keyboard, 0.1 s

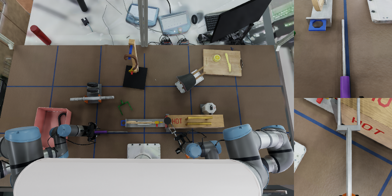R 245 1301 -46, -2 100 4, 88 0 48, 20. L -387 1393 62, 50 87 1, 1 0 -100, 44. Camera 1460, 0 97 23, 100 0 0

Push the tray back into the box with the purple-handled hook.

R> x20 L> d6 f10 x1
